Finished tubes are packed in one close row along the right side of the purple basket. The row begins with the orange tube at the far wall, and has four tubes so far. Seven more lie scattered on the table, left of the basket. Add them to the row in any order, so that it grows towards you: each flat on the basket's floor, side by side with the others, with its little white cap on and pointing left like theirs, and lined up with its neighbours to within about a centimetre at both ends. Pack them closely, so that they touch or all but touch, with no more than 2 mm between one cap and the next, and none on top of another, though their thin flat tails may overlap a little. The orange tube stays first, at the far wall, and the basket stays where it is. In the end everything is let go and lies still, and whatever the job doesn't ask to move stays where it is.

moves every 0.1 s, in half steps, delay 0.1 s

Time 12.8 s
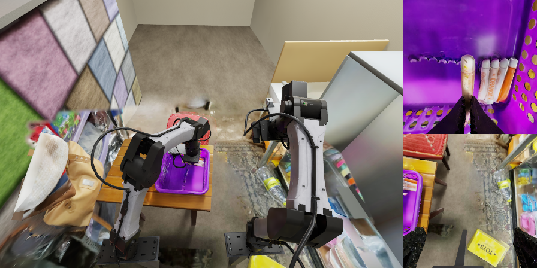C550 R561627354497590543600501504094 L494693366501600499509501600007

L517524503
L514522499
L511520497497506501500
L510516494496504503500
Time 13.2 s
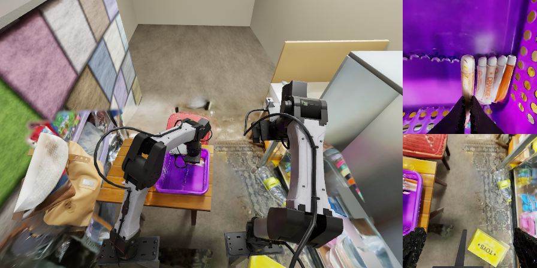C550 R561627354497590543600501504094 L496694367502600501510499600007

L508514493496504503500
L508512493496504503500
L507512495
L507510495
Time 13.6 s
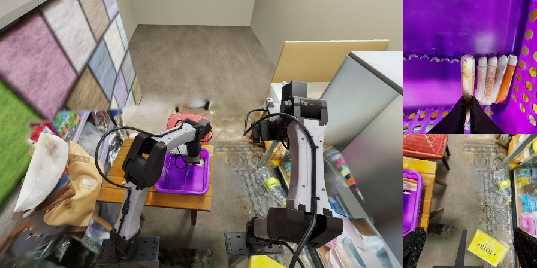C550 R561627354497590543600501504094 L496695367502600500510499600007

L507510495
L507510495
L507510495
L507510495
L507510495
L507510495
L507508495
L505502498
L503496502
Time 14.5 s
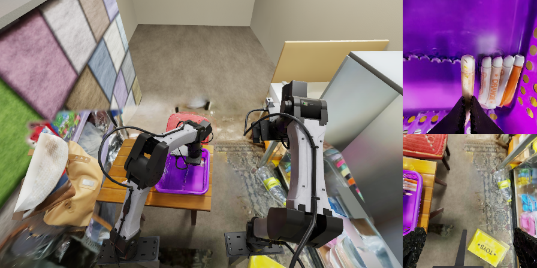C550 R561627354497590543600501504094 L497696366501600499511501599007

L501494503
L501494503
L501494503
L501494503
L501494503
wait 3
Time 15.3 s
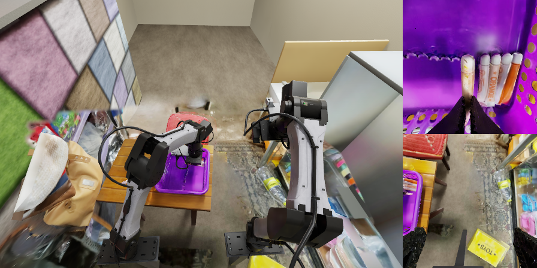C550 R561627354497590543600501504094 L497696367501600500511500599007

hold
L497500496
L497500496
L498506495
L500512496
L503518495
L505524496
L506524497
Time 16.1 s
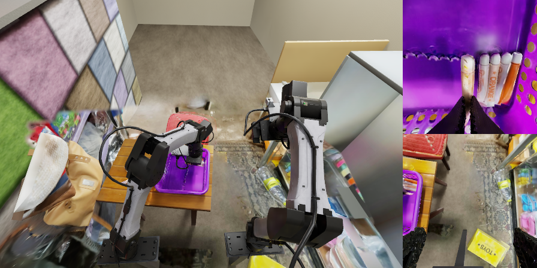C550 R561627354497590543600501504094 L497697367501600499511501599007

L506526497
L505526498
L504530500
L503534499
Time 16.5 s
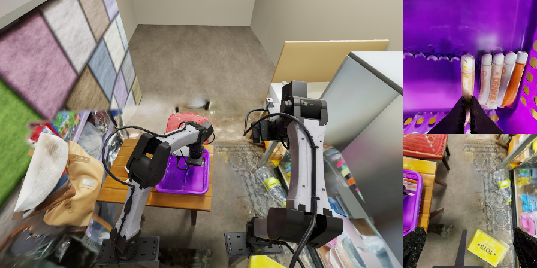C550 R561627354497590543600501504094 L498698367501600499512501599007

L502538497
L500538496
L503526499
L504516505
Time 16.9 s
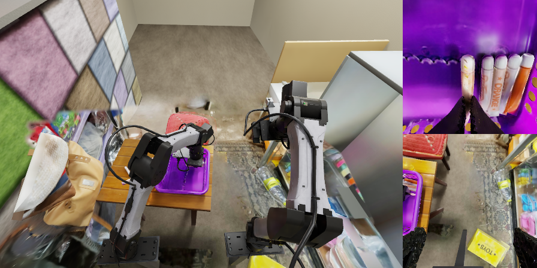C550 R561627354497590543600501504094 L498702366500600498512502599007

L504512505
L504508505
L506510506
L506514506
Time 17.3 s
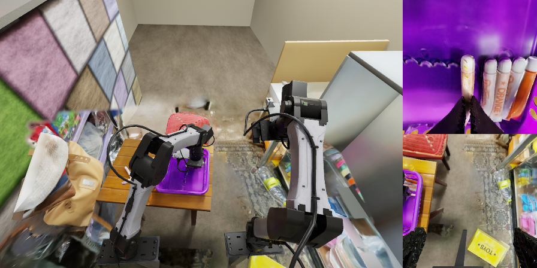C550 R561627354497590543600501504094 L498703366500600497512503599007

L506514506
L504520505
L504524505
L503524502
L501530498
